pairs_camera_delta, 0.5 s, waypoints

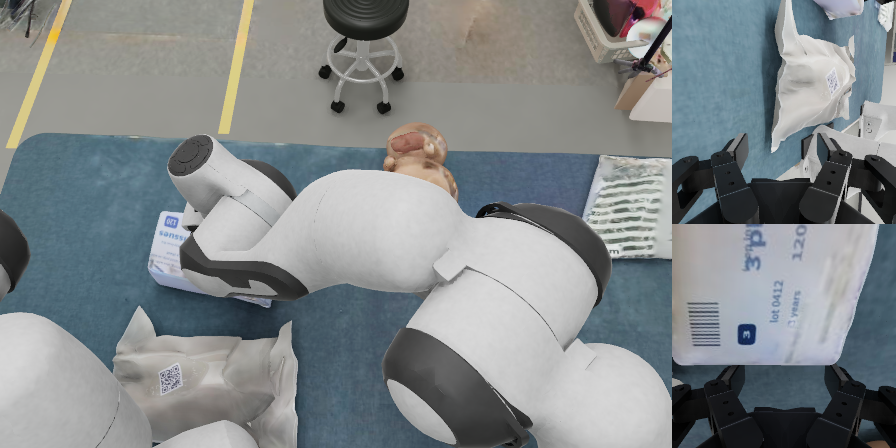R -115 58 1015, 23 45 86, 15 -89 43, 71. L -469 274 876, 79 26 55, 61 -30 -73, 62. Camera 1009, 0 -44 -90

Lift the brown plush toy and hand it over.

R: position x=+24 y=-75 z=-28 rotation rx=+11.9 ry=+11.9 rz=+10.5 grip=+9 | L: position x=+0 y=+0 z=-1 rotation rx=+0.5 ry=+0.2 rz=-0.2 grip=-1
